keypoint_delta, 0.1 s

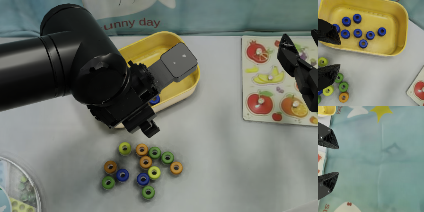R 261 633 392, -15 34 93, 99 0 16, 49. L -33 765 283, 11 97 22, 57 12 -81, 42. Camera 859, 0 93 37, 100 0 0

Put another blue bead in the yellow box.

R500500500496500499505500501 L489502478490502476503502495
